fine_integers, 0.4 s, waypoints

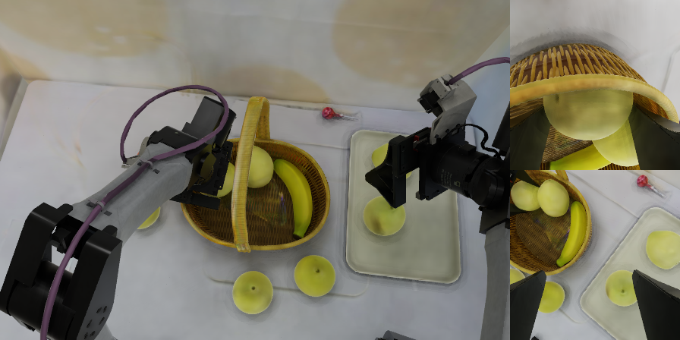R 284 -216 245, 63 51 -58, 50 -85 -20, 86. L 342 58 49, 30 3 -95, 93 -23 29, 73. Camera 3 4 864, 40 -2 -92, -1 -100 2
28410,-21564,24450,-24277,-5336,-11403,8641,34163,5753,4881,23077,18416,3857,7333

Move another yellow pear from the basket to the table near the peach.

28408,-21566,24452,-24276,-5350,-11400,8700,29392,6764,15177,21684,18784,1165,5464
